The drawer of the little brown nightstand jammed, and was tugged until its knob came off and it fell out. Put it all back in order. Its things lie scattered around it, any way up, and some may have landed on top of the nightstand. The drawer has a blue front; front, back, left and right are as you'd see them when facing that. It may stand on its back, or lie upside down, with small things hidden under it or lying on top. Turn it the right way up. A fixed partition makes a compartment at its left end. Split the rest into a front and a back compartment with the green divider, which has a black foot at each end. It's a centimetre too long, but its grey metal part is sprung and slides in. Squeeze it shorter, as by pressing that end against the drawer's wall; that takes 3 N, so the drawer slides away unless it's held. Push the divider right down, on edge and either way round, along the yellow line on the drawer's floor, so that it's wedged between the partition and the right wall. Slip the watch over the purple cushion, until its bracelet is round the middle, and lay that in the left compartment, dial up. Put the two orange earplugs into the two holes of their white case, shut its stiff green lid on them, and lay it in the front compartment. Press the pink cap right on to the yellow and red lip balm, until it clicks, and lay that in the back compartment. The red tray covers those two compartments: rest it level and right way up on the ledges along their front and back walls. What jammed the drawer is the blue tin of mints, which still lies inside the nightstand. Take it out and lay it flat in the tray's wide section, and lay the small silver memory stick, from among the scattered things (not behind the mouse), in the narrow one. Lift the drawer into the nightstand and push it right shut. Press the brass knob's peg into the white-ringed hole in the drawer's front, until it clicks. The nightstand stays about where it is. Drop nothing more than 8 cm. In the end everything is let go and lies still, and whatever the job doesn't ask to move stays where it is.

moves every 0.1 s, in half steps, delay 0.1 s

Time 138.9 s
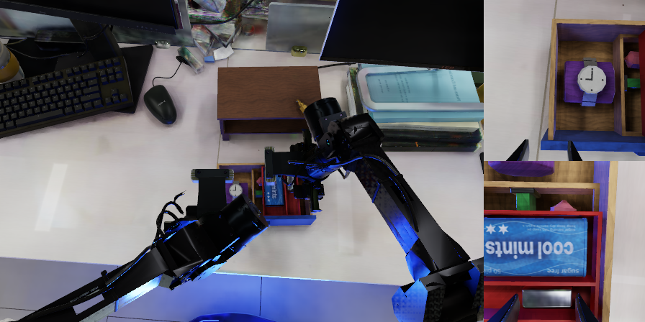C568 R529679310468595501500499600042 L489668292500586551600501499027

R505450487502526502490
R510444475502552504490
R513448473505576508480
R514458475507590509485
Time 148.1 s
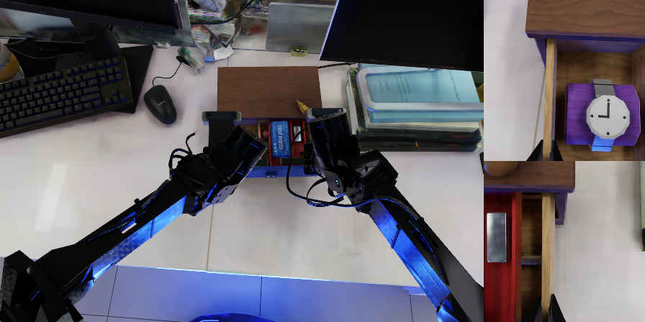C568 R542671323501586552600499500005 L493671324500581558600500500005

R502504500 L502502502
R502504500 L502502502
R502504500 L502502502
R502504500
hold
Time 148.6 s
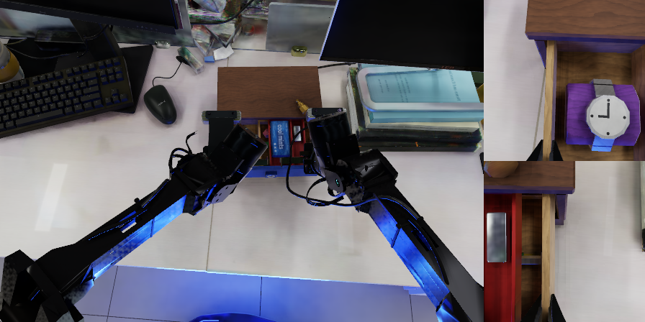C568 R542671323501586552600500499005 L493671324500581558600500499005

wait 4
R500494520492500501496 L500494520492500501496
R500488540484500502496 L500486540484500500496
R498490546486500501496 L500488544486500499496
R500494540490498501496 L500492540490500499496
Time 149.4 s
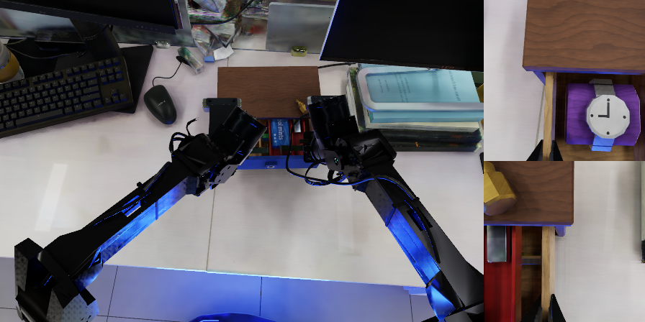C568 R542669330501589546600500499005 L493669331500585553600501499005

R500496540 L500496538
R500498540 L500498540
R498500522 L500498522
R498500504 L500498504
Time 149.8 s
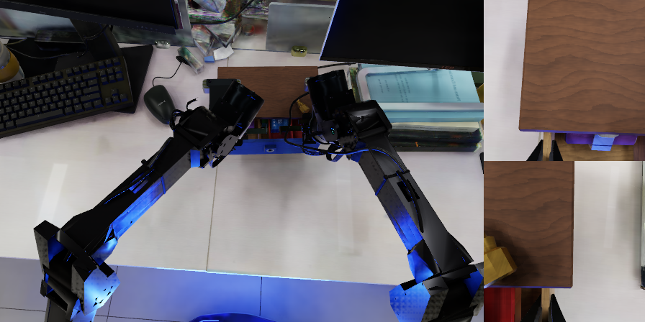C568 R542669338500589545600500499005 L493669339500586552600501500005

R500498496 L500498496
R500500496 L500498496
R500500496 L500498496
R500500496 L500498496
R500500496 L500500496
L502500496
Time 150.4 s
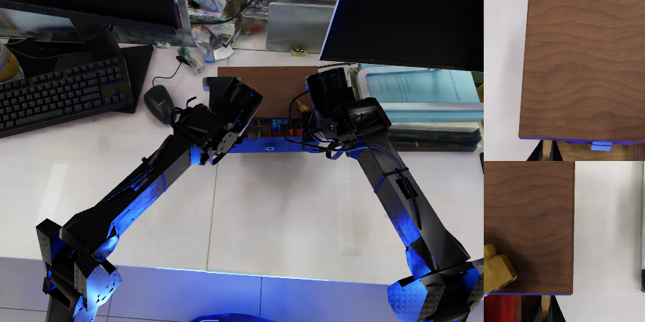C568 R542669338500590544600500499005 L493669339500586551600501499005

hold
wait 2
R500500500500500500514 L500498498500500500514
R500500500500500500509 L500498500500500500510
R498500500500502500506 L500500500500500500506
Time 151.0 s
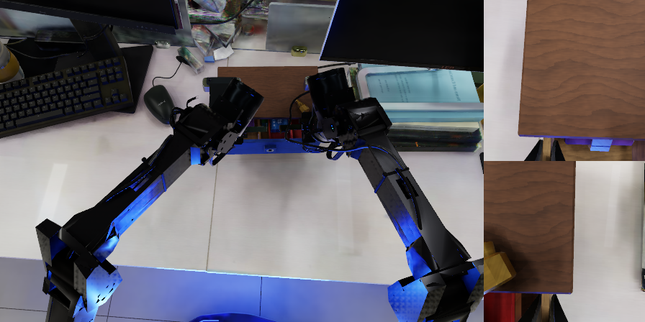C568 R542669338500590544600500500014 L494667339501585552600499499014

L498508496
R500486496 L497496490
R501474494 L497480488
R505450487500498500500 L510446475506506501495
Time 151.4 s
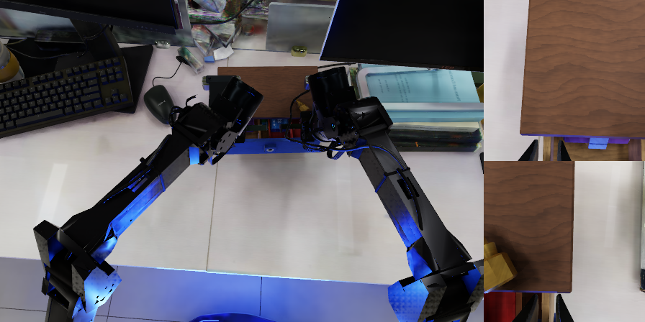C568 R542667338500590544600500500014 L493666338500586551600500499014

R508432483500496500500 L523418466516512500495
R519412490504484504524 L554426451538524496500
R534404497509472507524 L573454443554534495500
R555418505521456506513 L576520458552530495500
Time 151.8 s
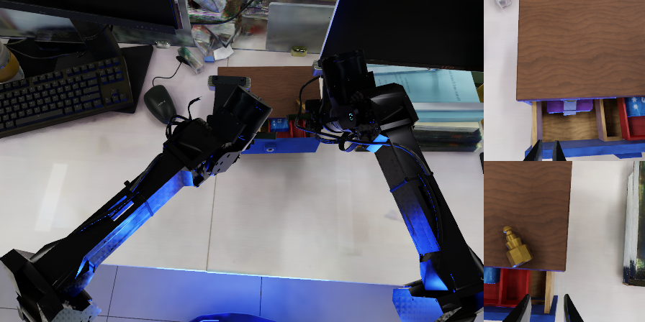C568 R545650338494587549600503508036 L501654328511574566599499485009

R561434510528442503500 L564566476545522492500
R544478516528450501500 L535580509530512495500
R525516514524460500500 L521560534520506496500
R501522510514476499500 L513524553512502495500
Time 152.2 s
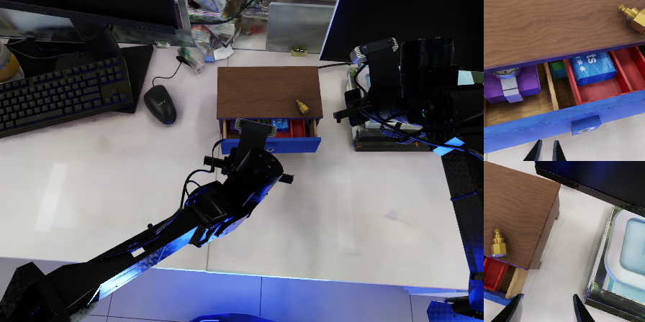C568 R557644339478579558594501535038 L510666326522559578596500473009

R493504509508488501500 L503516552
R494494505504496502500 L499504554
R494498501 L497500557
R494502501 L496502545
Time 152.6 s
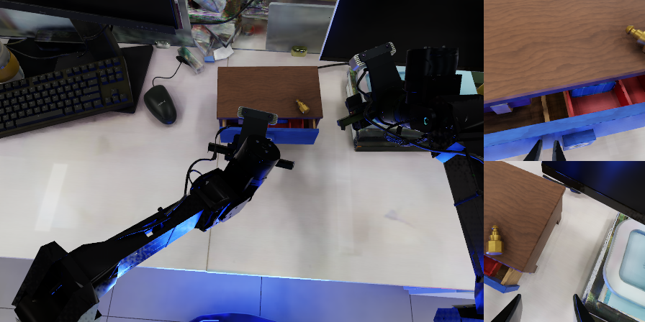C568 R557644340476577560592499539038 L511668335523558578596499473008

R492502501 L495506535
R494502501 L496506520
L493506515
L493506513
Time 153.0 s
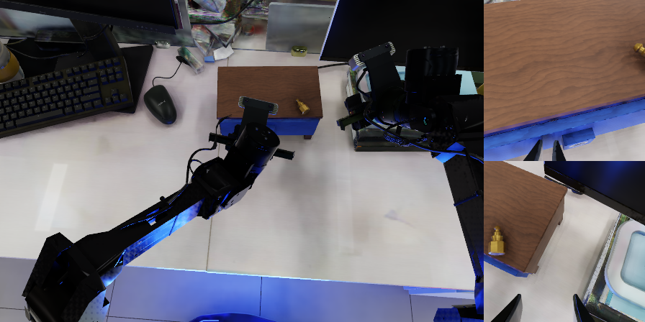C568 R557644340475576560592499540038 L512668338523558578596499472008

L493506513
L493506513
L493506513
L493506513
L493506515
R482506498500496500500 L495504488502500500500
R465512493500492500500 L497502464500502500500
R441518488500486500500 L453504450504528500500
R426516487502484500500 L415502450510554495500
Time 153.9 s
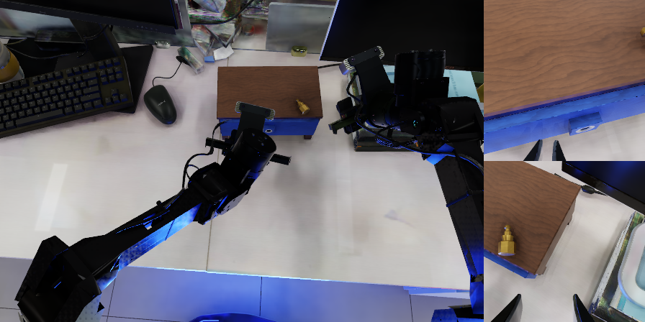C568 R548648338471577557589500546038 L505670330531559575592499462008

R437508490504486500500 L386500465513572493510
R455504494504490500500 L383498471517582492510
R484498498 L419498472516572494508
R498494500 L447500473514558497500
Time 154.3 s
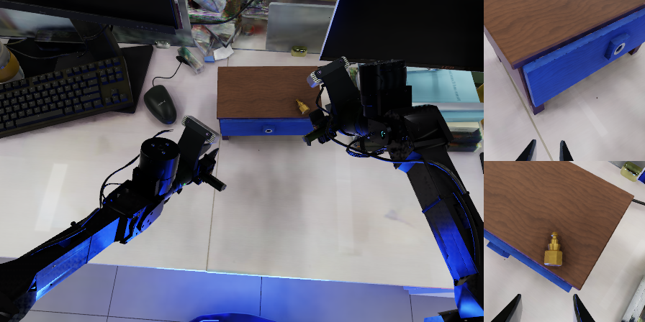C568 R539650337467577555586500551038 L483670327559553562573498432019

R502492500 L484498477508536497500
R504492500 L501500486504518500500
R504492500 L507502491500508500500
R504492500 L507504493
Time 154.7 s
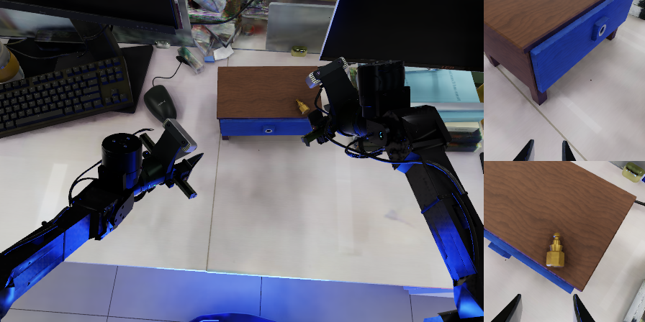C568 R539650337467576555586500552038 L480669325567550555563501422020

R502496500 L505504493
R502498502 L506504495
L504504496
L504504498
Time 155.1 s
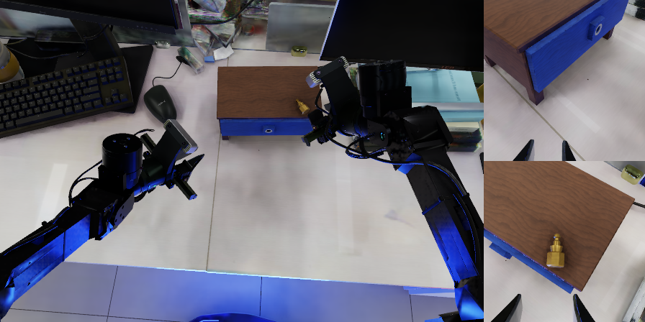C568 R540650336467576556586500552038 L480669324568550554562500422020

L502504498
hold
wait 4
R493520513498504500500
R487536527498506500500
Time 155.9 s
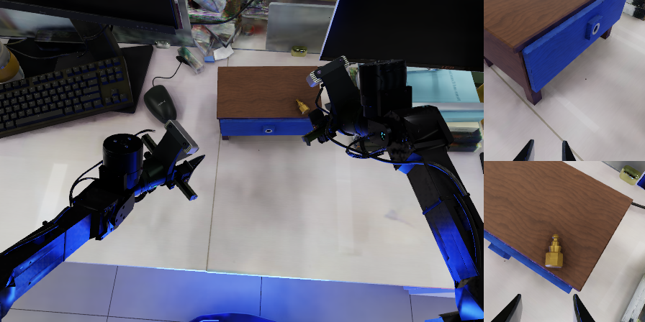C568 R540651338468576557586499550038 L481670324568550553562500421020

R482552538500508500500
R476556541500506502500
R481540532
R488528521
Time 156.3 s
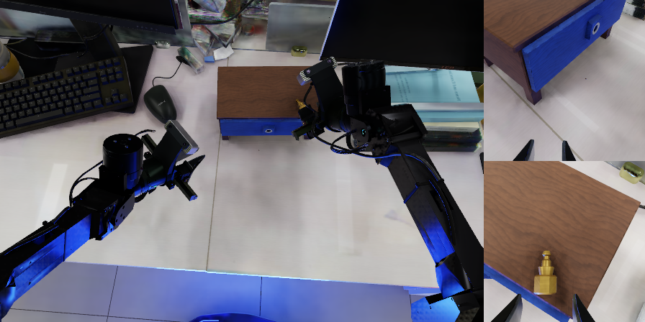C568 R537660344470577557588499548038 L481670324568550553562500421020

R493510513
R495504507
R496504502500500500463
R496504502498500500463
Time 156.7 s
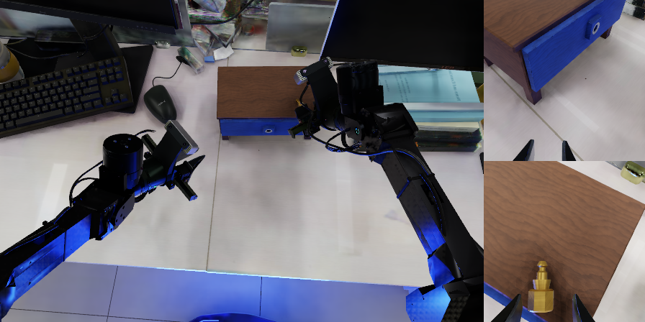C568 R537660345470576558588499548020 L481670324568550553562500421020

R496504502498500500478
R498506498498500500484
R498504498498500500484
R498504498498500500484
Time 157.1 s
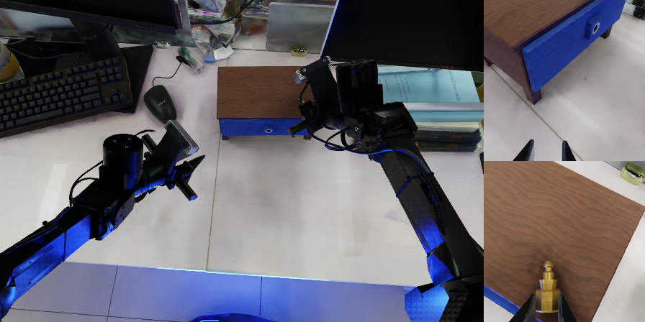C568 R536660346470576557588499547018 L481670324568550553562500421020

R498504498
R498504498
R498504498
R498504498
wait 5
R500486498
R500470500
R491442485498510500490
R481418474500518500490
R456454444500538500490
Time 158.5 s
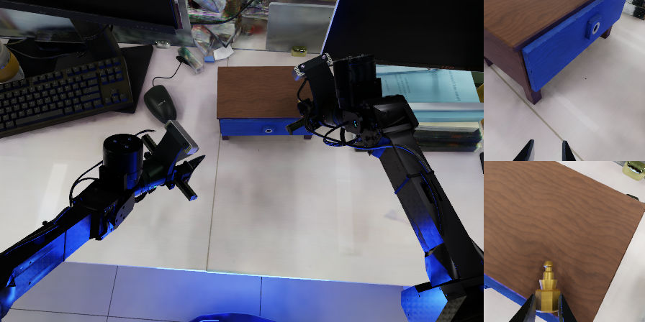C568 R534655342473579554590501544018 L481670324568550553562500421020

R442496419500554500490
R440540421506558501490
R450560437512556503490
R467560469518548504490
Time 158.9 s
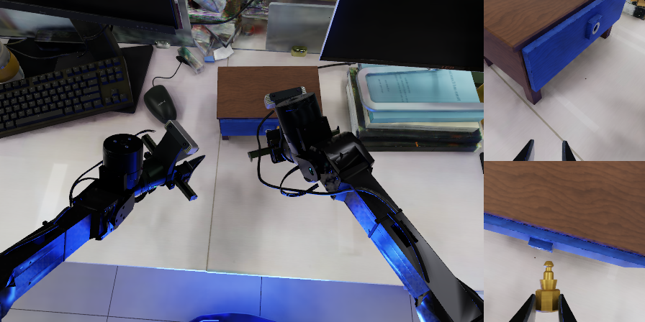C568 R520666323494582557599498513018 L481670324568550553562500421020

R477556494521538506490
R490520523519524506490
R500494542515512505490
R506478546512506503490
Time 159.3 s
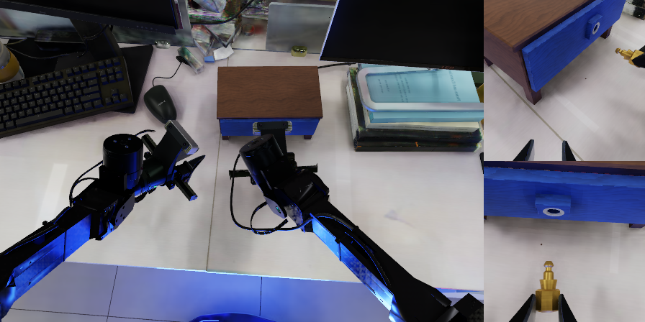C568 R517674323500579561600499502018 L481670324568550553562500421020

R508476543510504503490
R505482534508504501490
R502484524506502501490
R504486516506502499490
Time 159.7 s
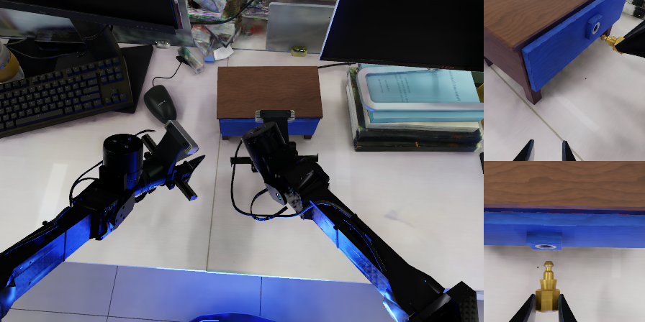C568 R518673328501578563600500499018 L481670324568550553562500421020

R503484512506500499490
R505484512506502499490
R505484512506502501490
R505484512506502501490
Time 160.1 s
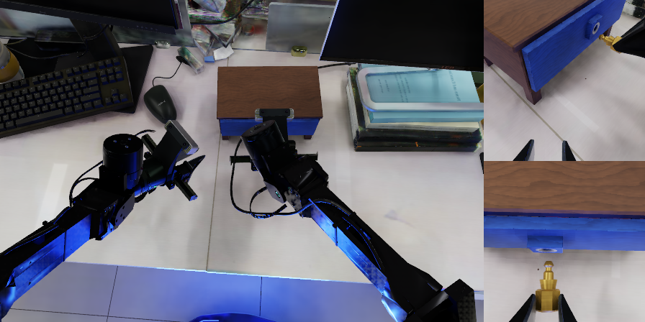C568 R517673328501578563600500500018 L481670324568550553562500421020

R505484510506502501490
R503486508506502501490
R503488508
R503490506
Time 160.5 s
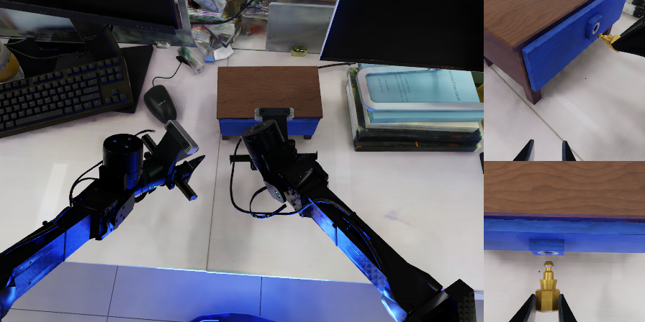C568 R517672329500577564600500499018 L481670324568550553562500421020

R502492502
R502494502
hold
hold
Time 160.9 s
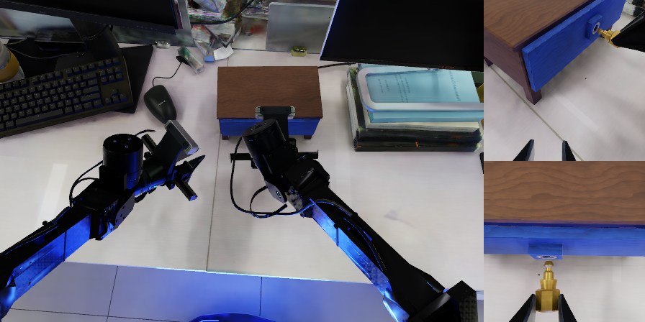C568 R518671330500576565600500499018 L481670324568550553562500421020

hold
hold
R498498498502500500490
R496496498504502500490
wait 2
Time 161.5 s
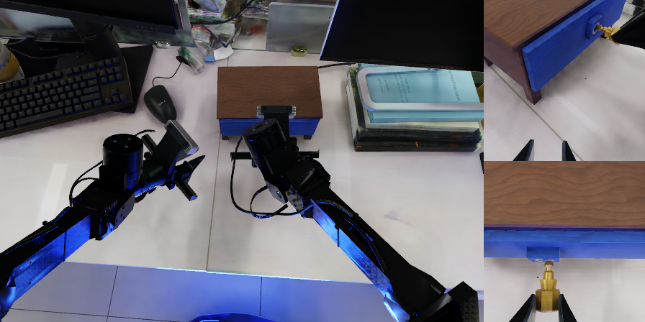C568 R518670330502575566600500498018 L481670324568550553562500421020

R500504498
hold
hold
hold
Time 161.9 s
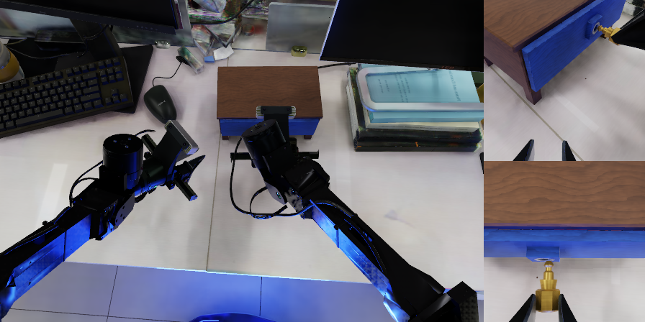C568 R518671330501575566600500498018 L481670324568550553562500421020

hold
R496500500
R494500501
R494500501
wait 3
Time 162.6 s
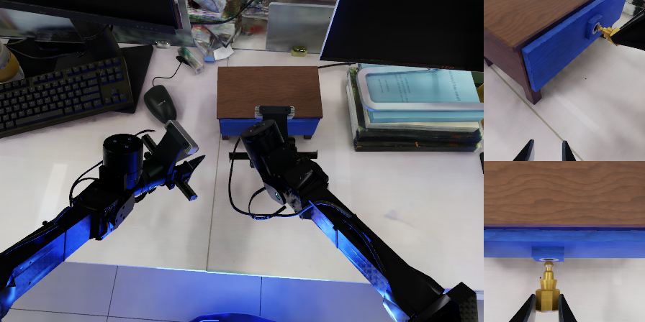C568 R517670330501575567600500498018 L481670324568550553562500421020

hold
R500504500
R502504498
R502504498
hold
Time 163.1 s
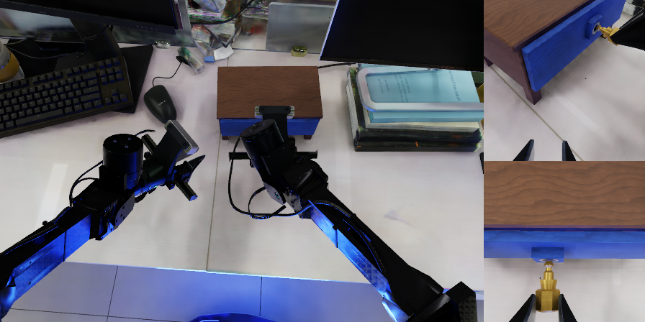C568 R517670330501575566600500498018 L481670324568550553562500421020

hold
R502504500
R502506502
R502504504
R501502506
R501498508
R501496510
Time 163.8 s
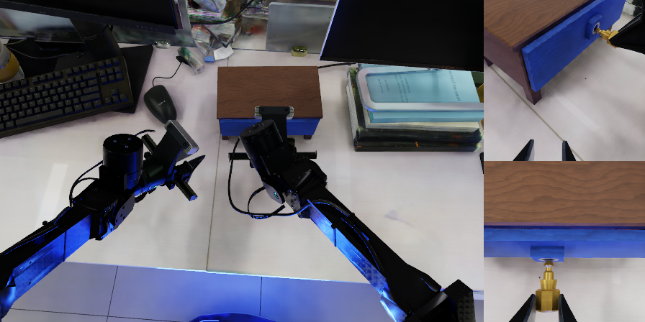C568 R517671330502575566600500498018 L481670324568550553562500421020

R500496516
R500498518
R500500520
R498500516
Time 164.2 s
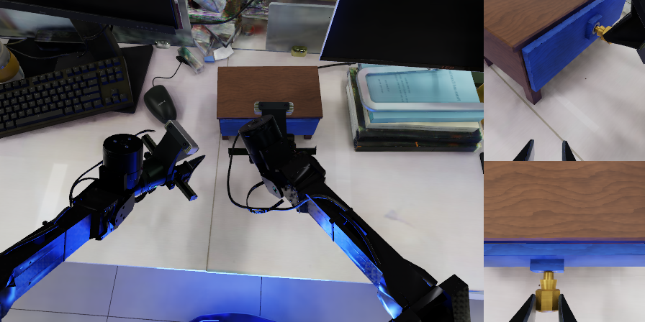C568 R517671333502575566600499497018 L481670324568550553562500421020

R498500520
R498498524
R497498526
R498498518
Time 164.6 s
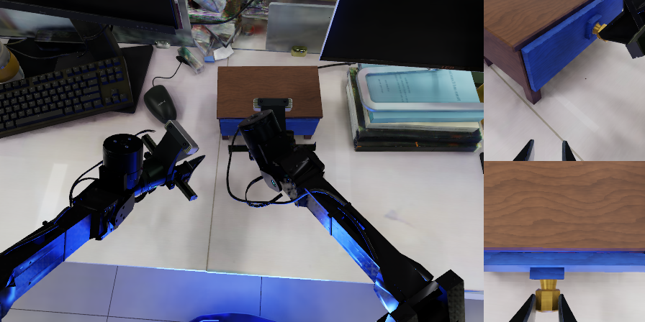C568 R517671334503576565600498498018 L481670324568550553562500421020

R498498518505498506490
R498498518505498506490
R498498518505498506490
R498498518505500506490
R498498518505500506490
R498498518505500506490
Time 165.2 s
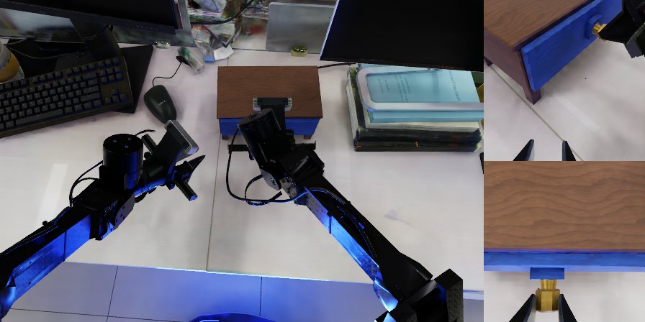C568 R517671334503577564600498498018 L481670324568550553562500421020

R498498518507500505490
R497498508506500503490
R496498500506500499490
R498498502504500500518
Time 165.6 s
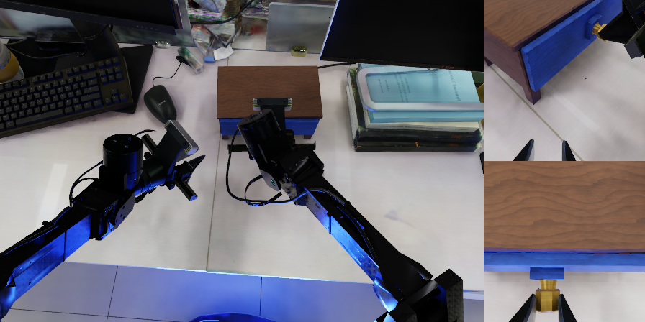C568 R517671334504576565600497497018 L481670324568550553562500421020

R498498502502498502518
R498498502500498502513
hold
hold
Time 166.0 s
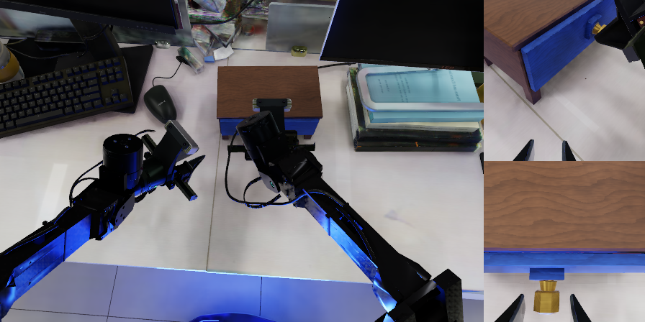C568 R517671334504575566600497497034 L481670324568550553562500421020

hold
hold
hold
hold
R500488480
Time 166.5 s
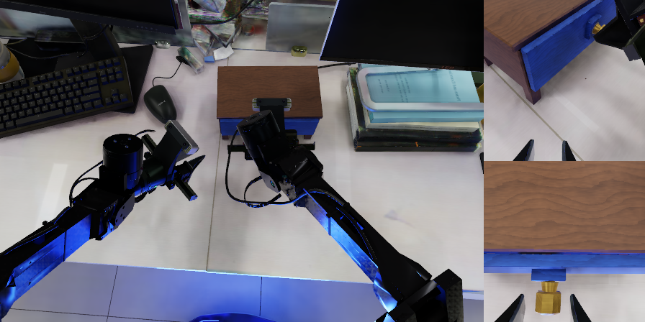C568 R517671334503575566600498498034 L481670324568550553562500421020

R498478462
R517468430
R533464404
R538470418
